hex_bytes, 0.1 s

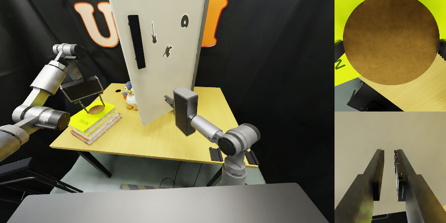R -5 289 402, -49 16 86, 8 99 -14, 10. L -437 422 499, 0 100 0, 76 0 65, 88. Base. Head -2 42. Camera 592, -1 67 74, 100 1 0

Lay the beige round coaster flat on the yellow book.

800800800800800800E5182A7D37FF7FA80782A164800800800800800
